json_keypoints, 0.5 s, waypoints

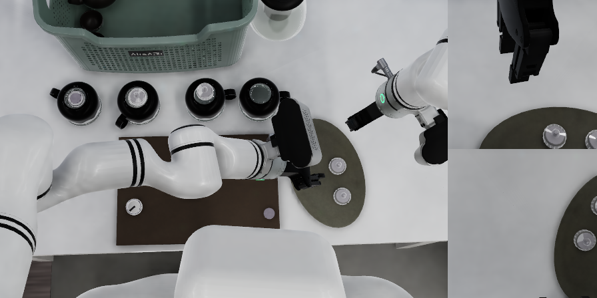R 340 -225 124, 12 6 -99, -49 87 -1, 33. L 276 -142 66, 12 -60 -79, -98 -20 0, 37. Camera 71 21 1014, 24 -1 -97, -4 -100 0
{"right": {"points": [325.4, -231.8, 242.8, 352.7, -248.0, 124.0, 326.7, -201.3, 123.7]}, "left": {"points": [261.5, -69.9, 160.6, 248.1, -148.0, 66.0, 304.4, -136.7, 66.2]}}

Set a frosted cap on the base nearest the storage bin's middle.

{"right": {"points": [325.6, -232.1, 243.0, 352.9, -248.6, 124.2, 326.6, -201.3, 123.9]}, "left": {"points": [261.6, -119.4, 130.8, 251.5, -197.6, 35.9, 307.9, -183.8, 36.2]}}
